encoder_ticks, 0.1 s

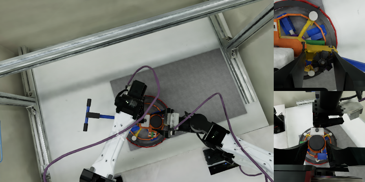R joints 41 72 28 27 -25 -8, 232 -13 151, 38 89 -27, 92 -38 3, 62. L joints -38 116 103 -78 0 -20, 270 85 124, 0 1 -100, 31 95 1, 55. Camera 233 70 956, 18 -5 -98, -28 -96 0
2513,2869,2369,2356,1760,1953,62,1614,3368,3216,1162,2044,1825,55

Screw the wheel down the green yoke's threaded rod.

2513,2869,2369,2356,1760,1953,21,1652,3329,3175,1173,2051,1488,55
